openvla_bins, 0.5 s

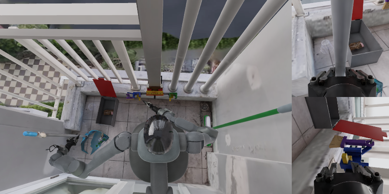R -18 45 1594, -73 -45 51, -34 -41 -84, 35. L -633 353 1568, 24 -48 85, 95 29 -10, 23. Camera 1834, -7 -27 -96

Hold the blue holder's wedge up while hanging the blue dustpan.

128 128 128 128 128 128 89 126 120 96 128 128 128 0
